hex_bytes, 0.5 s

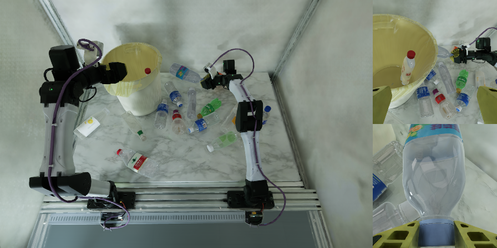R 103 872 798, -75 52 42, 53 8 85, 29. L -247 520 539, 47 40 79, 88 -33 -35, 79. Camera 963, 1 86 51, 100 -1 0

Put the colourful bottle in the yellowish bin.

93A73759990D965662FFF8108587C77C48407AB239
